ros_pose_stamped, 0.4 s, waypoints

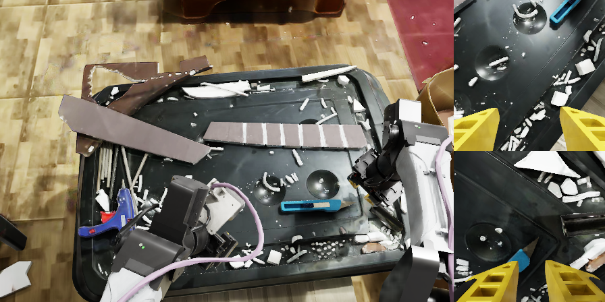R 375 -248 69, 4 8 -100, -75 -66 -8, 24. L 272 57 124, 38 -35 -86, -67 -74 0, 55. Camera 71 17 866, 44 2 -90, 2 -100 -2
right_pose: {position: {x: 0.3753, y: -0.2481, z: 0.0694}, orientation: {x: -0.910, y: 0.412, z: -0.003, w: 0.045}}
right_gripper: {position: 0.0237}
left_pose: {position: {x: 0.2721, y: 0.0572, z: 0.1245}, orientation: {x: 0.900, y: -0.345, z: 0.249, w: 0.096}}
left_gripper: {position: 0.0553}

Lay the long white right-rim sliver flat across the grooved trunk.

right_pose: {position: {x: 0.3986, y: -0.2912, z: 0.0881}, orientation: {x: -0.969, y: 0.228, z: -0.090, w: 0.026}}
right_gripper: {position: 0.0231}
left_pose: {position: {x: 0.2637, y: 0.0172, z: 0.1107}, orientation: {x: 0.929, y: -0.263, z: 0.251, w: 0.073}}
left_gripper: {position: 0.0441}
